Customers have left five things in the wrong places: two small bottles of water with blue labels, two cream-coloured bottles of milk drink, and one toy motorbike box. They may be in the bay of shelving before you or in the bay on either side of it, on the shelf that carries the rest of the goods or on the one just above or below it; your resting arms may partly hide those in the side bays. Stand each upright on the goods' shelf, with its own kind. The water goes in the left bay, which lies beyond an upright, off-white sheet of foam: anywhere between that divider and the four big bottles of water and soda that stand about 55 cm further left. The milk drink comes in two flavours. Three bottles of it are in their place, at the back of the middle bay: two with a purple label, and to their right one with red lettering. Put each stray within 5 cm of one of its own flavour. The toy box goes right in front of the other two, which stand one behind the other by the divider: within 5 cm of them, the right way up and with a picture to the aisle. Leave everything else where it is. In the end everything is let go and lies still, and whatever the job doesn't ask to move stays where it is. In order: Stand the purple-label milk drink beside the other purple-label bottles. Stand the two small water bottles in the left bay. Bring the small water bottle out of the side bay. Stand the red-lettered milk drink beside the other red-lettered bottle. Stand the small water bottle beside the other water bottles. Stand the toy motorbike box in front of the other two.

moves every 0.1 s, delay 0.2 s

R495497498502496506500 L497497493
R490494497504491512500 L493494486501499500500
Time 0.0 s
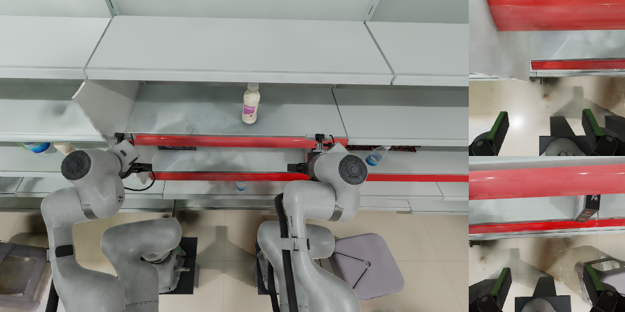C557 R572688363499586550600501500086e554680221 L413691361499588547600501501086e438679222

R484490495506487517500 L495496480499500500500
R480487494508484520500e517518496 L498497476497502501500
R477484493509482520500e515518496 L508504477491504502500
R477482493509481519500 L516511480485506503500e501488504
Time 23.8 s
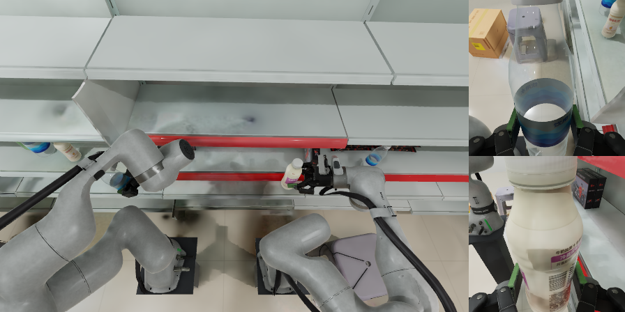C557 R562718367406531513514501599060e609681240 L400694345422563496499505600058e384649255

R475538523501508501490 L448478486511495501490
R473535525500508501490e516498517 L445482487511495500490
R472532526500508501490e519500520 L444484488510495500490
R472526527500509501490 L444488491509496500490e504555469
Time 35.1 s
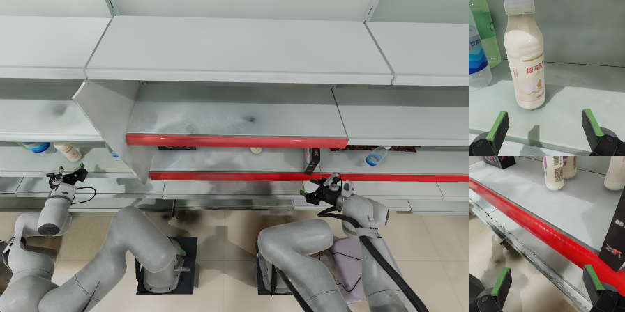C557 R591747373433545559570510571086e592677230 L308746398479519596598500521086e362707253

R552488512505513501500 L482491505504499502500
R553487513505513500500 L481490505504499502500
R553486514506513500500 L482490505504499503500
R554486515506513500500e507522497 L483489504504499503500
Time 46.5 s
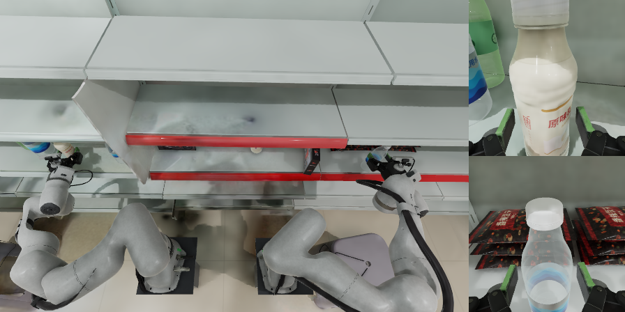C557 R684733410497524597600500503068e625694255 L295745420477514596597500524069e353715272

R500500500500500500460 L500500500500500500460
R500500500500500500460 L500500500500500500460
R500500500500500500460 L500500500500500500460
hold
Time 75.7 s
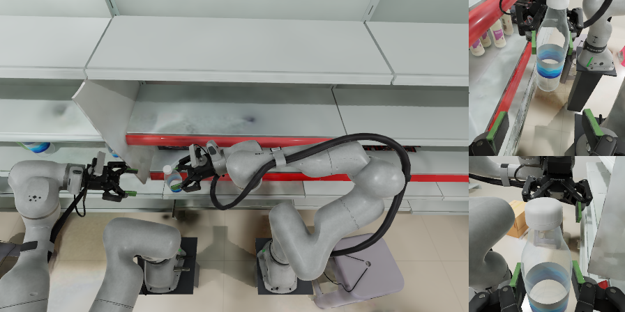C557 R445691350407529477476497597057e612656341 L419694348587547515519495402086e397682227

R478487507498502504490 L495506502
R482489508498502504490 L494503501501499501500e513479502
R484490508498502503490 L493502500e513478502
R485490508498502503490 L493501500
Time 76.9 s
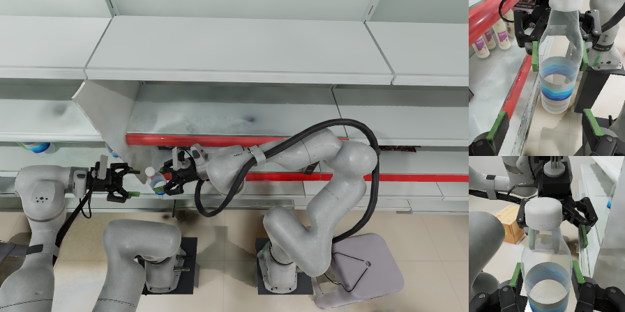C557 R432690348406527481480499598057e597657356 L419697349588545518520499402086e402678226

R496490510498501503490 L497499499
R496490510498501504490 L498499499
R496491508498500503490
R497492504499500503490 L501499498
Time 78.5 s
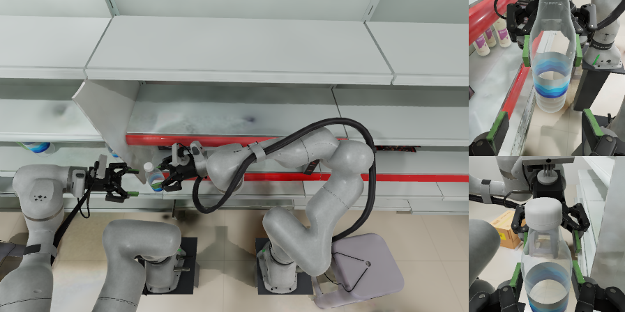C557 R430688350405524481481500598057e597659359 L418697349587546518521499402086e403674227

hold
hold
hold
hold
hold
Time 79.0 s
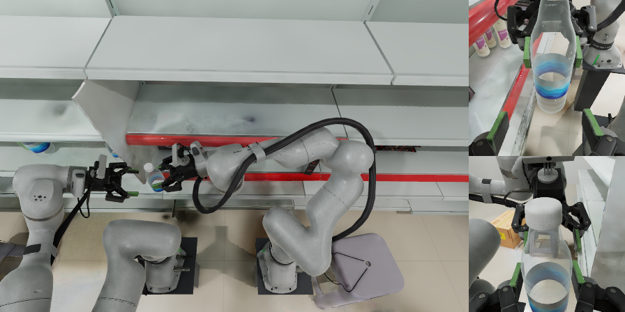C557 R430688350405524482481500598057e597659359 L418697349587546518520499402086e403675227

hold
L506503498501500498500
L512506495502501497500
L520508496502502497500
L527509497503502498500
L531509501
L530508505e522498495
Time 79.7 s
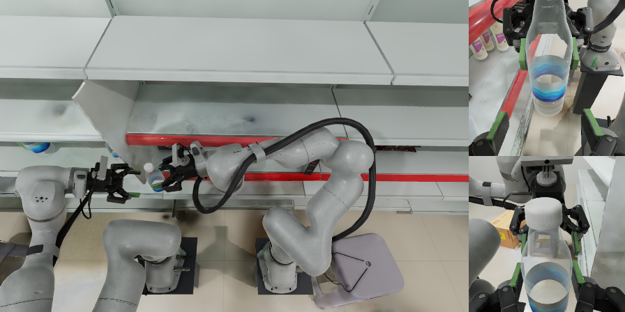C557 R430688350405524482481500598057e597659359 L421698348589544516518499402086e403676226

L527508508502497501500e524494496
L520508509501496502500
L516508509501496502500
L514508510501496502500
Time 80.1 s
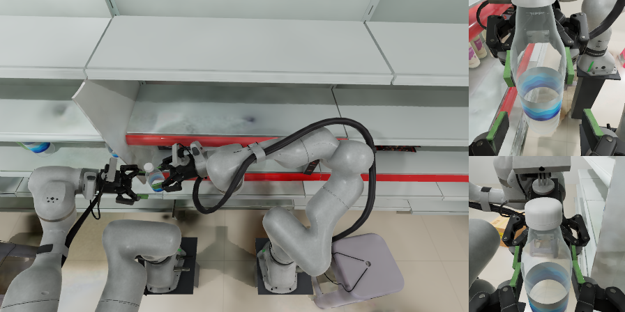C557 R430688350405524482481500598057e597659359 L429699347590542514515499401086e404678225

L513508510502496502500
L513508510502496502500e519489499
L513508509502496502500e520488499
L512508509501496502500
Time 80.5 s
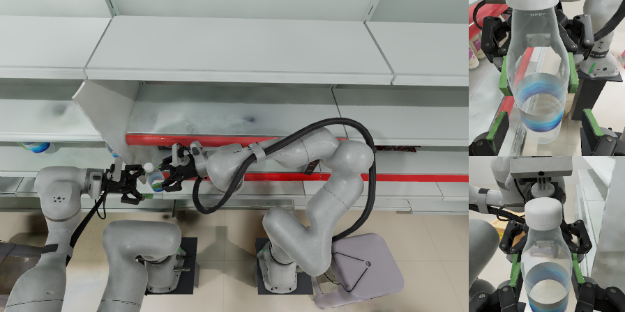C557 R430688350405524482481500598057e597659359 L432699348590541514516499401086e406677225

L509509508501496502500
L506509508501497502500
L504508508501497502500
L503508508501497502500
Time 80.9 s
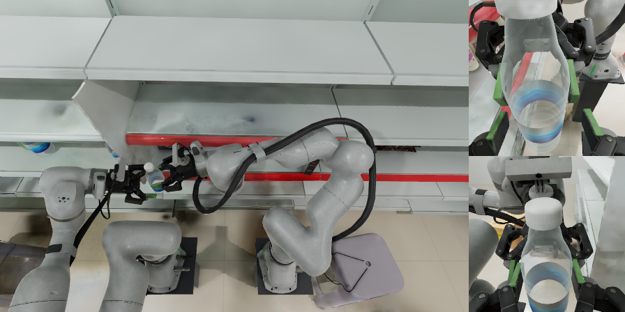C557 R431688350405524482481500598057e597659359 L435699348590541514516500401086e408677225

L502507508501497502500
L502507508501497502500
L502507506500497502500
L501506504
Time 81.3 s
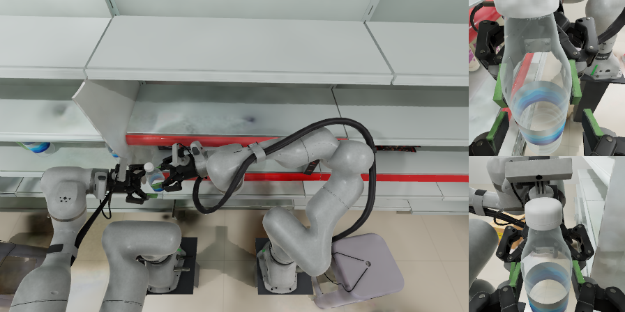C557 R431688350405524482481500598057e597659359 L436700349590541515517501401086e409677224

L500504502
L499502501
hold
hold
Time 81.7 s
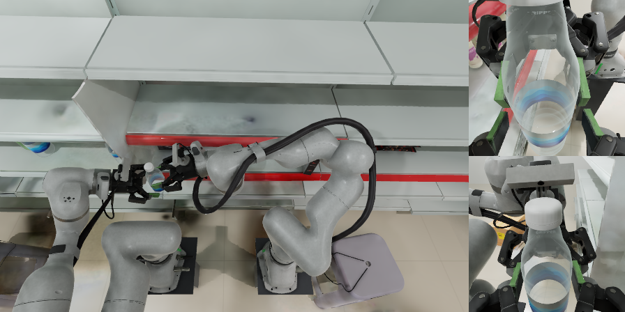C557 R431688350405524482481500598057e597659359 L436701350589543518519501402086e411675224

hold
hold
hold
hold
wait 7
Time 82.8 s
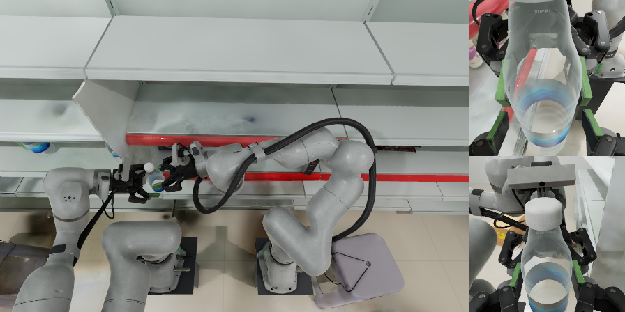C557 R431688350405524482481500598057e597659359 L436702350589543517519501402086e412674225

hold
hold
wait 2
L500500499500500500460
L500500499500500500460
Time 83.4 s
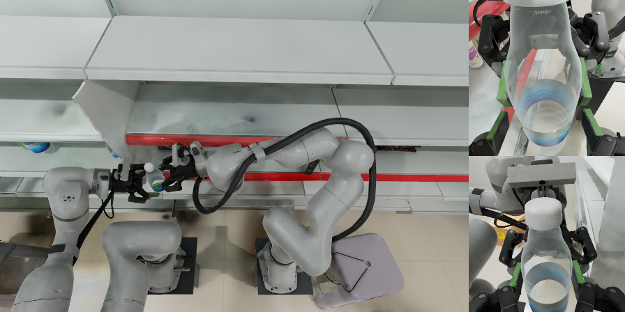C557 R431688350405524482481500598057e597659359 L436701350589543517519501402086e411674225

L500500499500500500460
L500500499500500500460
L500500499500500500460
L500500499500500500460
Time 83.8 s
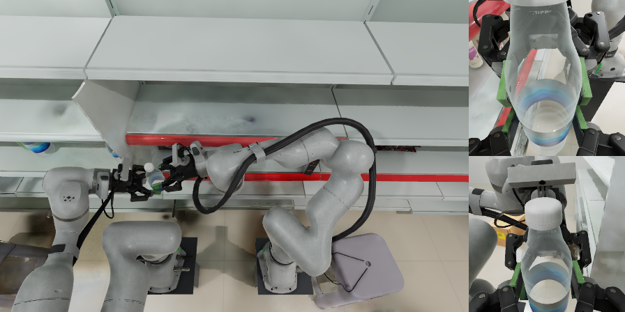C557 R431688350405524482481500598057e597659359 L436701350589543517519501402061e411674225

L500500499500500500460
L500500499500500500460
hold
hold
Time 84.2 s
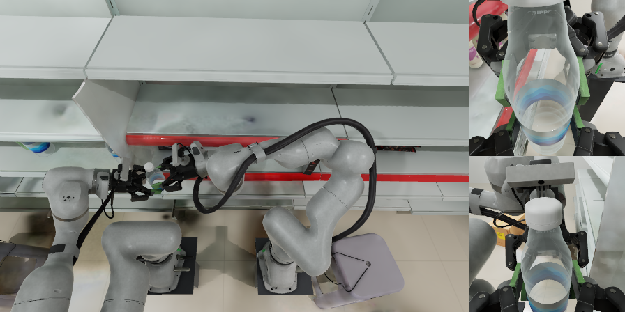C557 R431688350405524482481500598057e597659358 L436701350589543517519501402058e411674225

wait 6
R500500499499499500529
R500500499499499500529
R500500499500499500529
R500502502500500500521
R501504505500501500512
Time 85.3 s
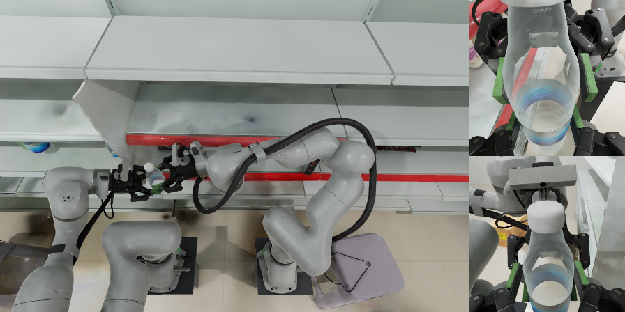C557 R430687349405524480480500598074e597659358 L436702350588543517519501402058e411675225

R501505505
R501505505
R501504504
R500502503
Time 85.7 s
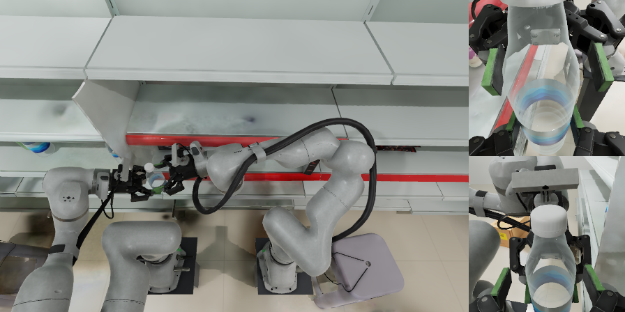C557 R430687349405524481480500598086e597659358 L436702350588543517519501402058e411675225

R500501502
hold
hold
hold
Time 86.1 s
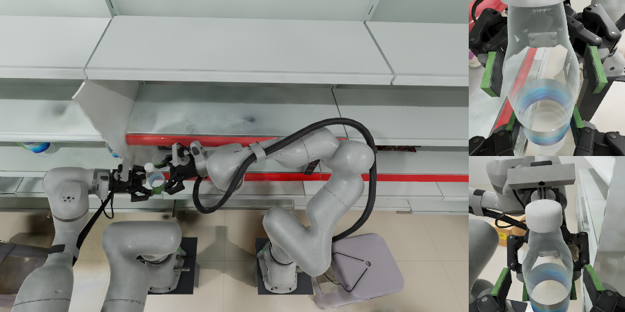C557 R431688350405524481481501598086e597659358 L436702350588543517519501402058e411675225

R509499502
R519498504
R533497506 L493500499500499499490
R545496505 L486501497500498499490
R541497502 L484501497
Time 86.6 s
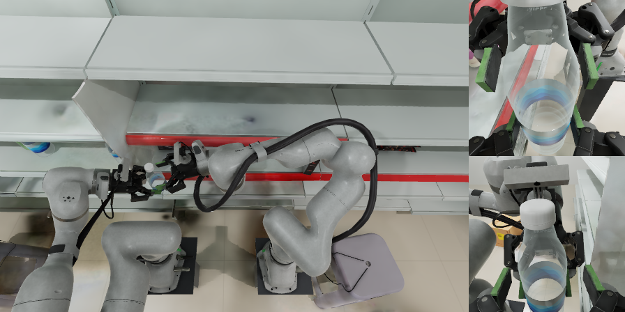C557 R432688352404524482482500598086e600659357 L436702350589543517519501402058e411675225

R544500500500497499500 L473504494500496500490e511491501
R545502498499495499500 L463508492500495501490e512489502
R539503496499495498500 L462510492500495501490
R540504497499495498500 L456513491500495501490
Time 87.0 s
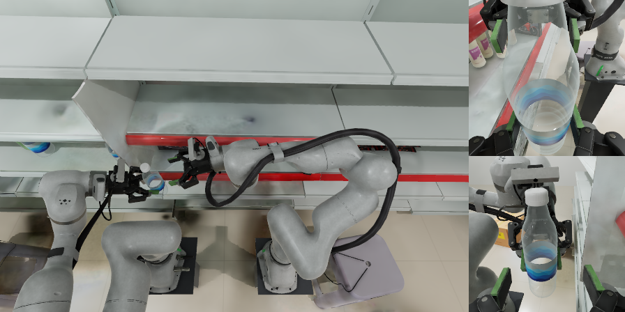C557 R444686355404523482481499598086e612659344 L432701350589540520522500402058e413675224

R541505495499495498500 L453516491499494502490
R541506495498495497500 L451517491499494502490
R544507495498495496500 L448520493498494502490
R547508495499496496500 L447522494498494502490
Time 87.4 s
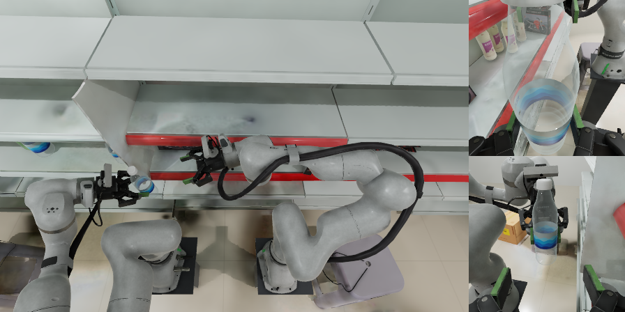C557 R456686357405523478476498597086e622660329 L422703348588539528530500405058e416675223

R548509495499496495500 L447524495498494502490
R549511495499497495500e515504431 L448525499498494502490
R549513495499498494500 L448525503498494503490
R549514495500499494500 L448526508498493503490
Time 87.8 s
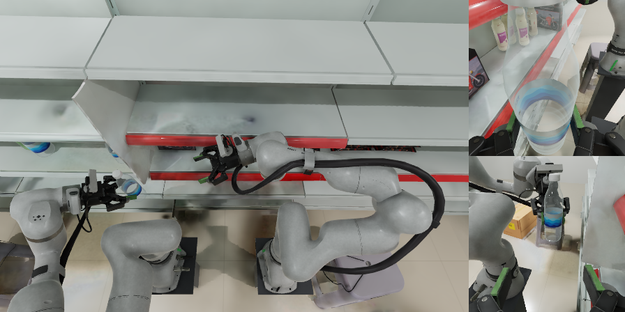C557 R469688358407525474472497596086e628662312 L408707347586537535538499408058e416673224

R535512494500499495500 L459521509498496504490e474486510
R534512494499500495500 L460522513498496504490e470487511
R535513493499500495500 L459523516499495504490
R541516494500501494500 L454525520499494504490
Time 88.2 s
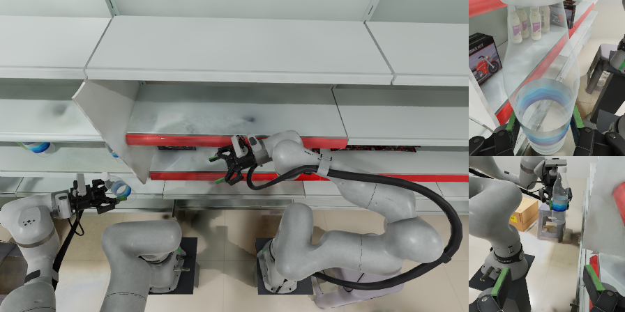C557 R483690358408529474471496596086e630664295 L397712348584536542545498411058e411671226

R533513495499501495500 L463521515499496505490
R535514496498502495500 L463521517499496505490
R537515496498502496500 L462522520499496505490
R542518497498503495500 L458525524499494505490
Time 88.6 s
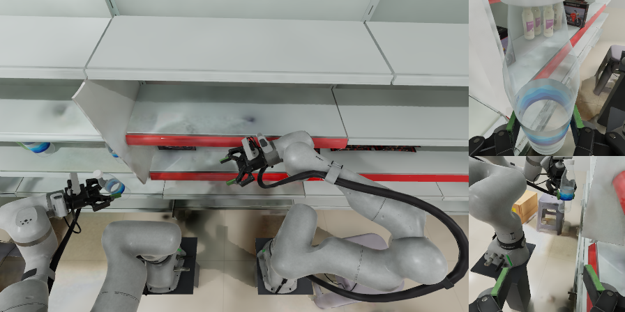C557 R494693359409533475472494596086e629666282 L388716353581534547551497414058e404671228

R532514496498503496500e488504459 L465522519498496506490
R533514496498504497500 L465522521498496506490
R535517497499504497500 L463522523498496506490
R540520498500505496500 L459524526498494506490
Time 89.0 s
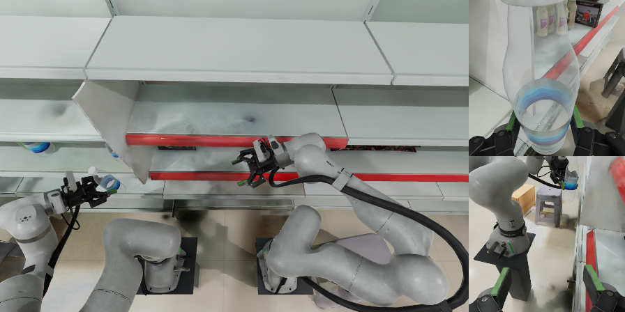C557 R505697359410537478475495597086e626668270 L380721359578533552556496418058e397671231

R531515497499504497500 L467520521499496506490
R532515498499505498500 L467520522499496506490e472499516
R533517499499506498500 L465520525499495506490
R538520501499508498500 L460522529499494505490
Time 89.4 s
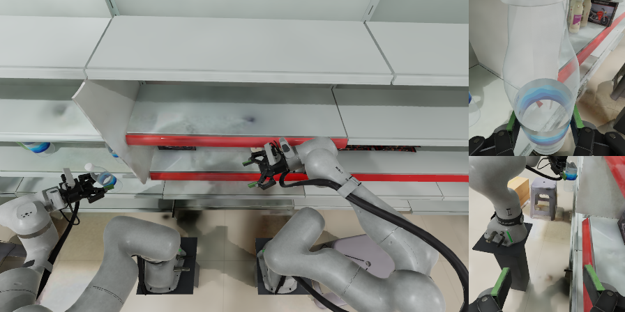C557 R516701360410540484480494598086e621669260 L372726366575533557561495421058e389672234

R529515499499506499500 L467517523499496505490
R531516499499507499500 L467515525499496505490
R533518500499508499500 L466514528499495505490
R537521502498510499500 L462514532499493504490
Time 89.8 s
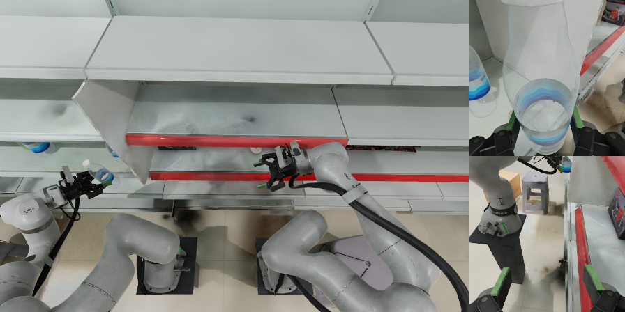C557 R526706362410542491487493599086e615670251 L365731373572533561566494425058e382673238

R528516500498508500500 L469510526500495504490
R530517501498509500500 L470506527500495503490
R532520502498510500500 L469504528500494503490
R537524503498511500500 L466503532501493503490
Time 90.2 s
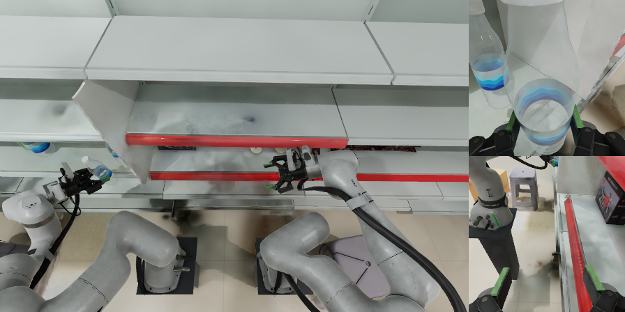C557 R536711364410543500496492600086e609672244 L359736380569534564570493429058e376675243

R529519501498509500500 L472500526501495503490e482509513
R531520503498510500500 L473498526501495503490
R534523504497512500500 L472497527501495504490
R539527507498514500500 L470498530501494504490
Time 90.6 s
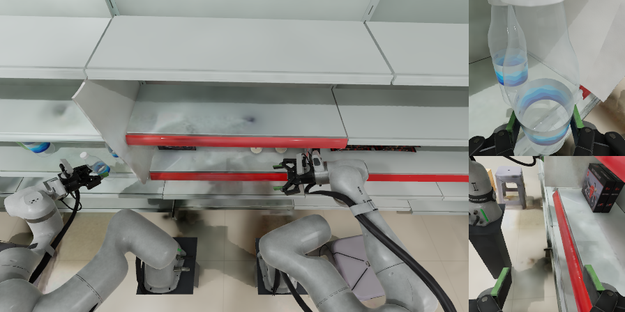C557 R546715365410542510507490599086e603673239 L354738387566534567573491432058e371677247

R531522505498512500500 L475497524501496505490
R532522506498513501500 L475497525501496505490
R534524507498515501500 L475496526501496505490
R536526507498516501500 L474496526501496506490
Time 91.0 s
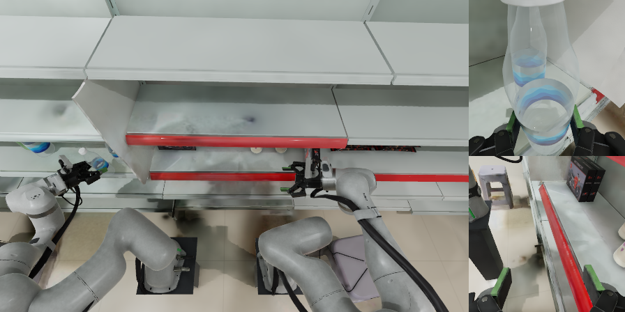C557 R555720367411541521519490598086e598672235 L350739393564533569576490436058e367679251

R539529507499518502500 L473496528501496506490
R541530507499519502500 L473495530501496507490
R535526506499517502500 L475495527501496507490
R535527506499518503500 L477494527501497508490
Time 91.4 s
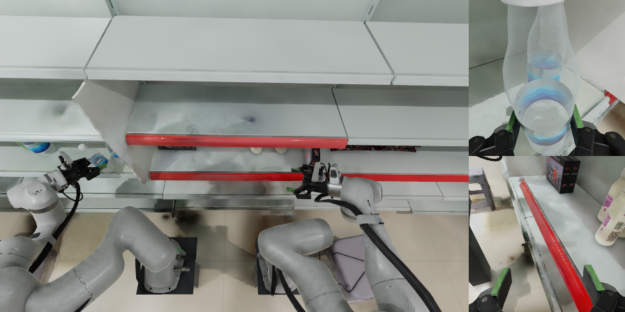C557 R566726370415539536535489593086e593672233 L347740399561534571578490438058e363680255

R537528507499519503500 L477493527501497509490
R530524505498516502500e490499496 L479493523501497509490
R531525505499518503500e490502495 L479492524501498509490
R534525507500520504500 L480492524501498510490
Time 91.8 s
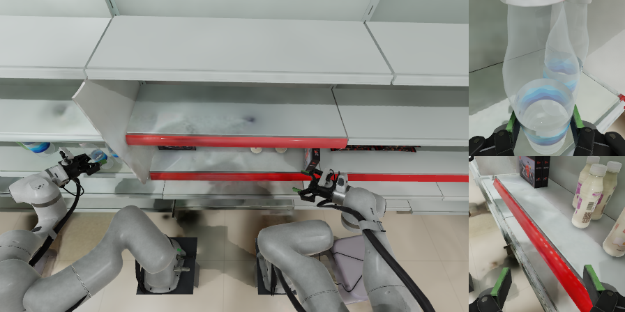C557 R577733373422535552551488585086e589672231 L344741406559536573580491440058e360681259

R537526509501523506500 L480494525501498511490
R536527510501524506500 L480496525500499511490
R534525513501525507500 L482501521500499511490
R530523516501525508500 L482504518500499511490e492501515
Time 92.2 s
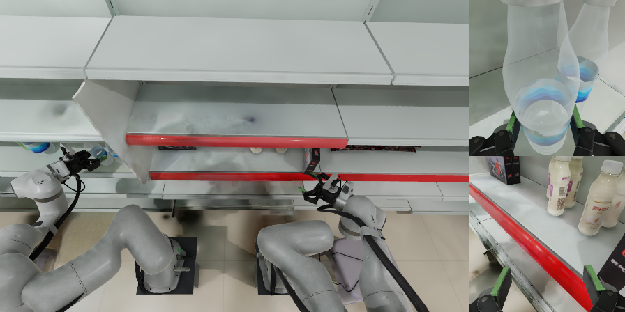C557 R588740376433531567568489572086e588675229 L342741411557537573581492441058e358681263

R523518521502523509500 L483507513501499511490e494503510
R517512524503520509500 L484506509501500510490
R512508524503517509500 L484504507502500509490
R507504518502511507500 L484504506501500509490
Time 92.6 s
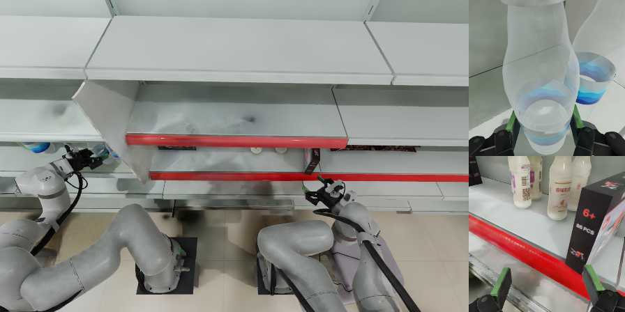C557 R598747380450527583584492553086e589680228 L342745415556539573581494442058e356682266

R505503516502509506500 L484505506501500510490
R504502514501508505500 L484506505501500510490
R503502513501508504500 L485506505501500510490
R502502512501507504500 L485507505500500510490
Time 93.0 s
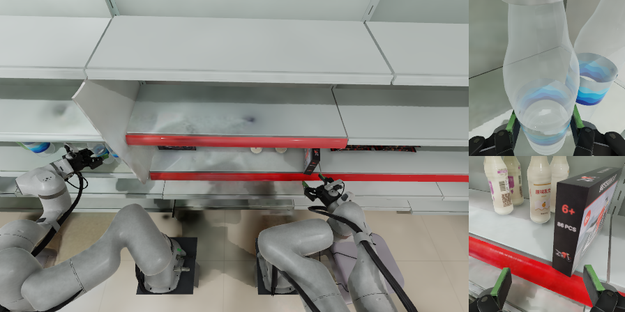C557 R600749385459522588590495543086e593687228 L342745415556538574581493442058e356683266

R501502511501506504500 L485507505500500510490
R501502510501506504500 L484508505500500510490
R502502510501506504500 L484508504500500510490
R501502509500505504500 L484509504500500511490
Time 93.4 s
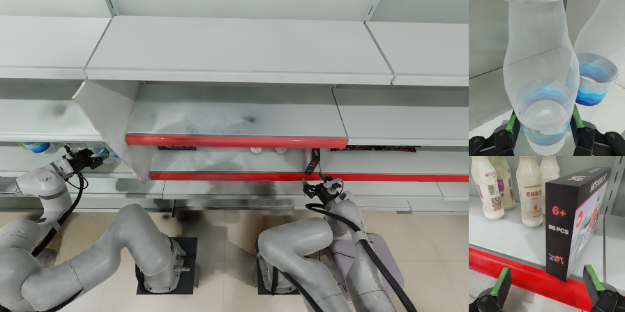C557 R601750389464520591593497537086e596692229 L342745415556537574581493442058e356683266

R501502506500504503500 L484509504500500511490
R500502503500503502500 L484509504500500511490
R500502500 L484509504500500511490
R501502499 L484509504500500511490
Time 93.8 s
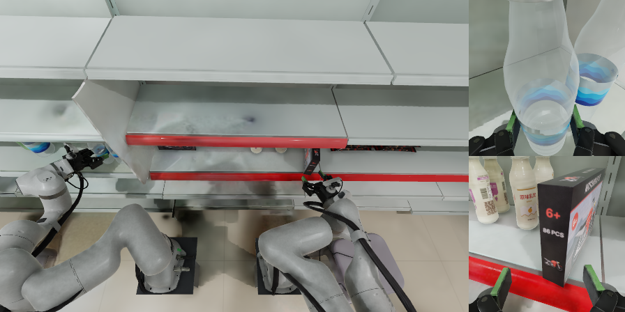C557 R601750391467519592594498534086e598695230 L342745415556537574581493442058e356684266

R501502499 L484508504500500510490
L484508504500499509490
L484508504500499509490
L484508503500499509490
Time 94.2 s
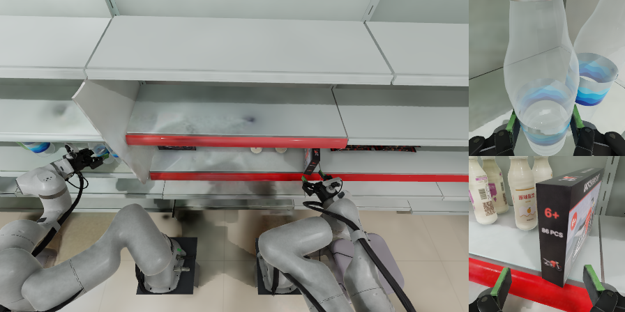C557 R602750392467518593594499533086e599695230 L342745415556538574581494441058e356684266

L484508503500499509490
L484508503500499509490
L484508503500499509490
L484508503500499509490
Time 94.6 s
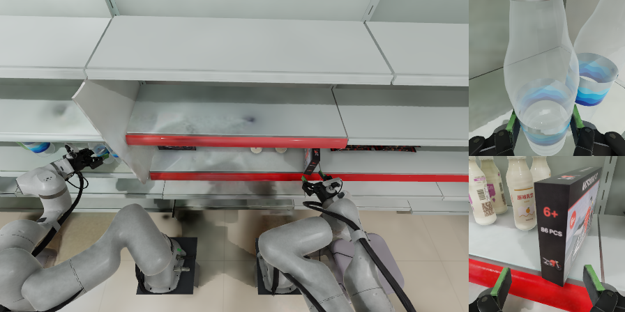C557 R602750392468518593595500533086e599695230 L342745415556538574581494441058e356684266

R501500507499502500500 L486507503500500509490
R503500515499505500500 L489506503500500509490
R503500524499508501500 L492506502500500509490
R502499530500509501500 L495505502500500509490
R500498526501507502500 L495504502500500509490
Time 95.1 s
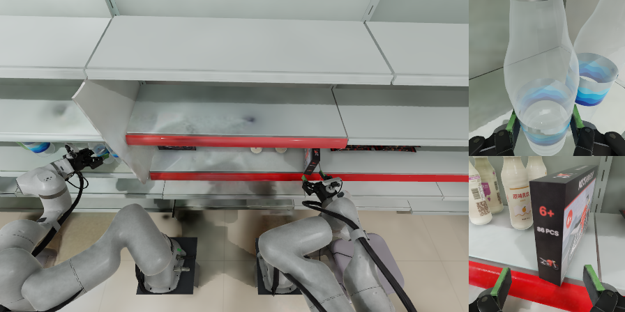C557 R603751393472520594596499529086e600697231 L342745415556538574581494441058e356684266

R500497525502507502500 L497504502500500509490
R502497522502508502500 L499503501501501508490
R503496520502508502500 L500503501501501508490
R502496516502506501500 L500502501500501508490
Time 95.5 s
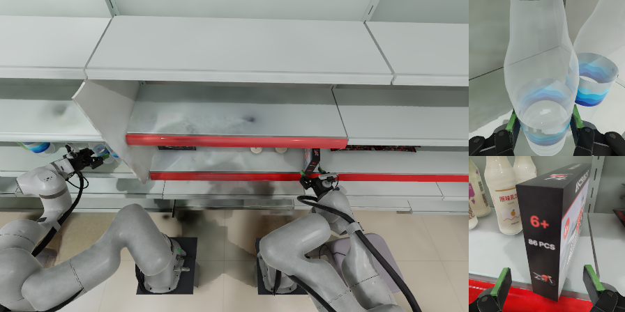C557 R603751400480521596598499521086e609703236 L342745416556538574581495441058e356684266

R501496515502505501500 L499502501500500508490
R502496514502505501500 L499502501500500507490
R502496514502505500500 L499502500500500507490
R502496515502505500500 L499502500500501507490
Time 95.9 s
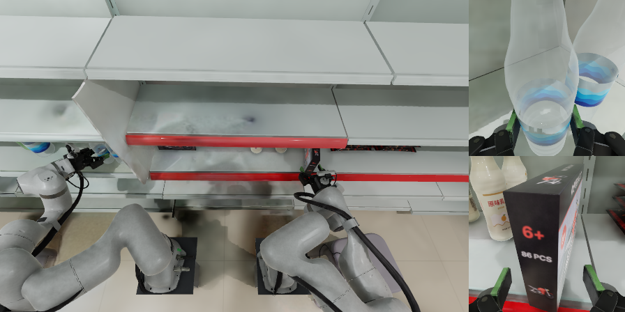C557 R603751403486521597599500514086e613710241 L343745416556538574581495441058e356684266

R501496515502505500500 L499502500500501507490
R501497513502503500500 L499502500500501507490
R501497510502502500500e509508512 L498502500500500506490
R503497507e506504508 L498502499500500506490
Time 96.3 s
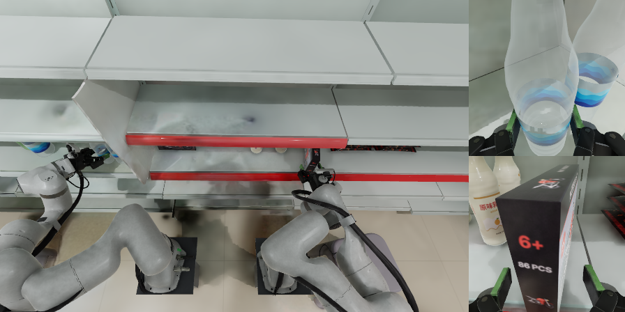C557 R603751406491521597600500510086e616714244 L343745416556539574581496441058e356684266

R505498506 L498502499500500506490
R505498505 L498502499500500505490
R505498505 L497502499500500505490
R504498505 L497502499500500505490
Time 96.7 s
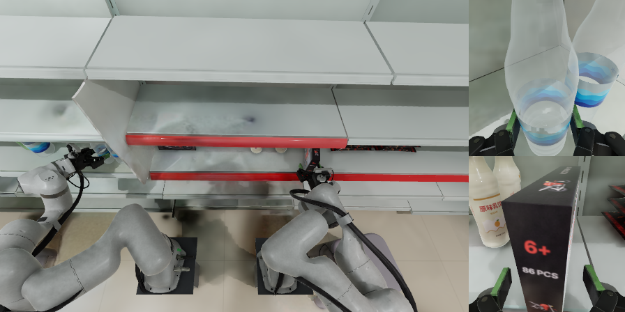C557 R603751407492520598600499509086e617716246 L343745416555539574581497441058e356684266

R502499504 L497502499500500505490
R500500503 L497502499500500505490
L497502499500500505490
L497502499500500505490
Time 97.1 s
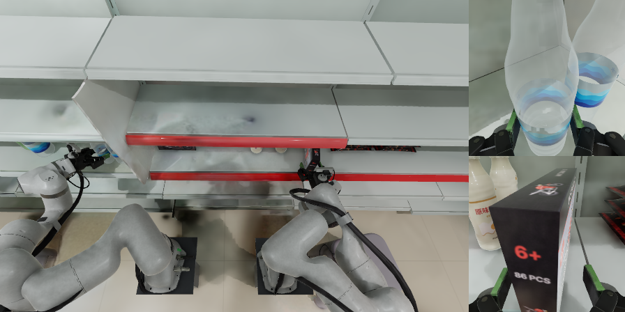C557 R604751408492520598600500508086e618716247 L343745416555539574581497441058e356684266

L497502499500500505490
L497502499500500505490
R500499499501500500460 L497502499500500505528
R500499499501500500460 L497502499500500505528
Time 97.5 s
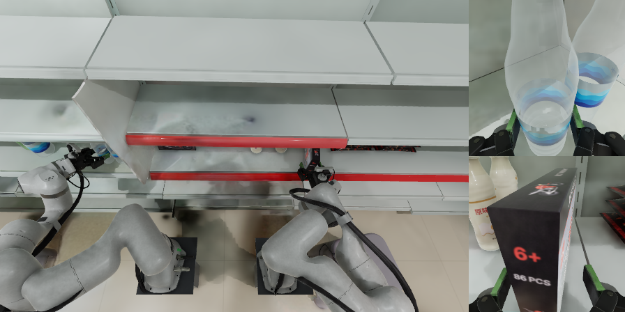C557 R604751408492520598600500508086e619716248 L343745416555539574581497441058e356684266

R500499499501500500460 L497502499500500505528
R501499499501500500460 L497500499500500505521
R501499499501500500460 L498498499500500504513
R501499499500500500460 L499498499
